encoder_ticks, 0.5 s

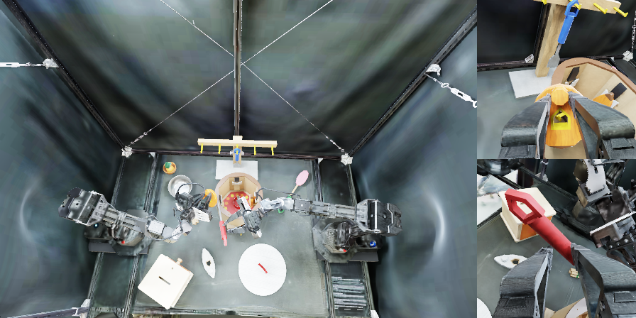R joints -11 -8 23 76 31 -105, -17 20 303, -35 87 -36, 83 46 31, 19. L joints -12 -10 38 81 68 -134, 124 111 245, 84 -45 -30, -36 -88 30, 17. Camera -204 -17 1252, 44 0 -90, 3 -100 1
1917,1954,2313,2915,2405,851,19,1908,1935,2484,2971,2823,528,17

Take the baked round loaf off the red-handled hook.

1917,1954,2313,2914,2400,851,15,1877,1939,2463,2955,2834,541,13
